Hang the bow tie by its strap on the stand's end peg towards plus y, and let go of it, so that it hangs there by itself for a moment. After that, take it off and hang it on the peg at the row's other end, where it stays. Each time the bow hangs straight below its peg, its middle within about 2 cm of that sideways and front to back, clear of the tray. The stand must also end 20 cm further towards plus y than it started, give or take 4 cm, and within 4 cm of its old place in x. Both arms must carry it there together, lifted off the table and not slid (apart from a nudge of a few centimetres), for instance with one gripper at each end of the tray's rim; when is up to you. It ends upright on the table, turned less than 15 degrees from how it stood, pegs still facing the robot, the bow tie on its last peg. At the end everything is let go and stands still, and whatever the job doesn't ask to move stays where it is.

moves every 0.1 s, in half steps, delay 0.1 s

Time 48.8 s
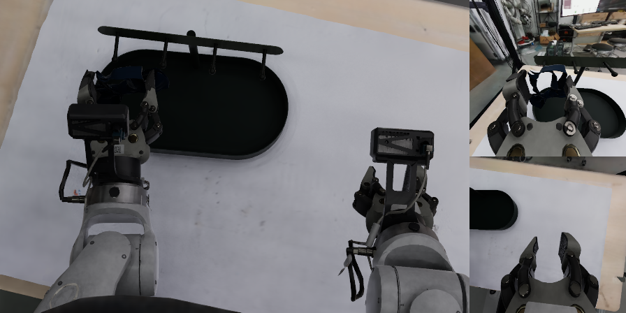C578 R557748296505571571600501492042e567702173 L472739326500505600600504499067e437699202

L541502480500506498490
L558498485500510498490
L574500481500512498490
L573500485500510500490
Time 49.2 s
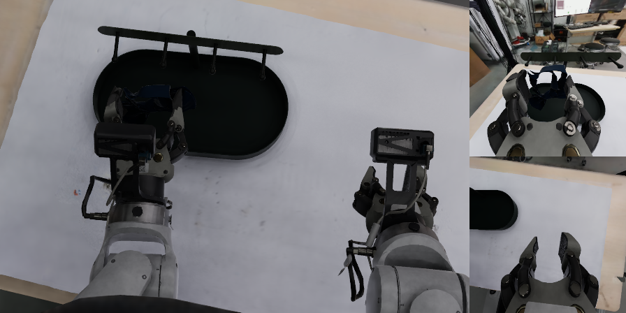C578 R557748296505571571600501492042e567702173 L482739322506505600600503493067e439698200

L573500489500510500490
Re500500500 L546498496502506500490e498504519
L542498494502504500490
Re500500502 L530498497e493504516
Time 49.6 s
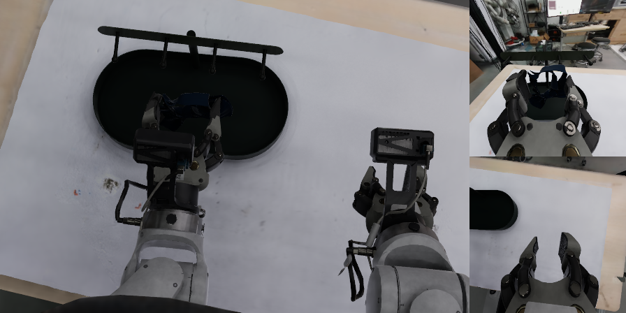C578 R557748296505571571600501492042e567702173 L493740320511505599599503489067e441699203

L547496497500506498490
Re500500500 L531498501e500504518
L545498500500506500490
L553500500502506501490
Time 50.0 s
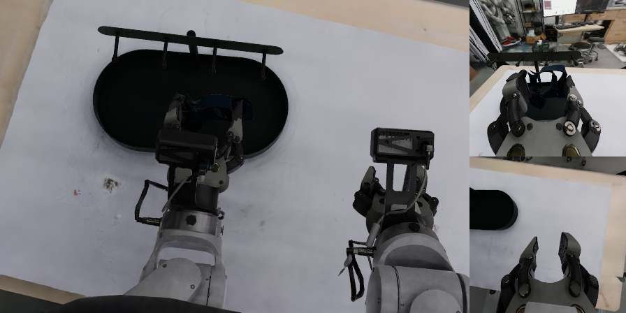C578 R557748296505571571600501492042e567702173 L500740320514506599599503486067e442699206

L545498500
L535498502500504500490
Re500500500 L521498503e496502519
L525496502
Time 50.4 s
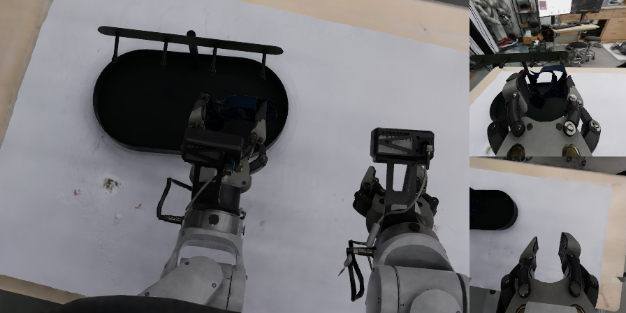C578 R557748296505571570600501492042e567702173 L508740320516506599599502484067e446699210

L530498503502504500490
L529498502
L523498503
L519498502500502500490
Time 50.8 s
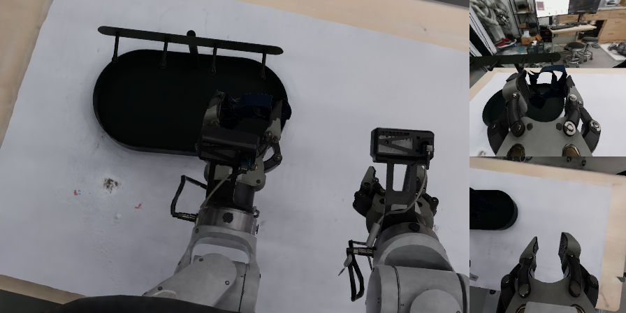C578 R557748296505571570600501492042e567702173 L512740320517505598598502482067e447699213

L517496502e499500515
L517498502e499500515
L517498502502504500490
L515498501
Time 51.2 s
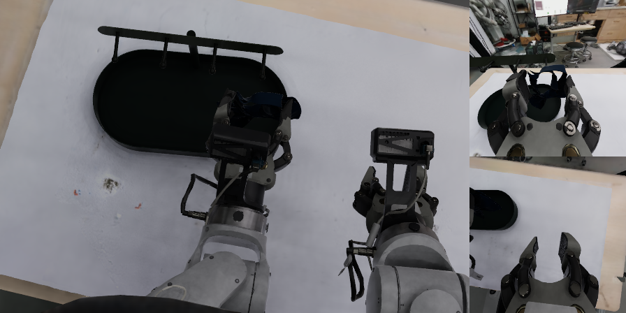C578 R557748296505571570600501492042e567702173 L515740321519505598598502481067e448699215

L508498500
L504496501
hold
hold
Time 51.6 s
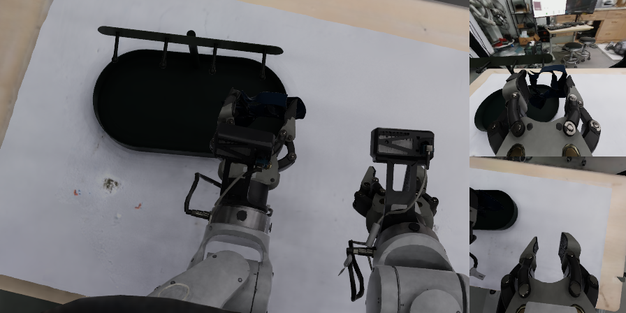C578 R557748296505571570600501492042e567702173 L516740321519505598598502481067e449699216

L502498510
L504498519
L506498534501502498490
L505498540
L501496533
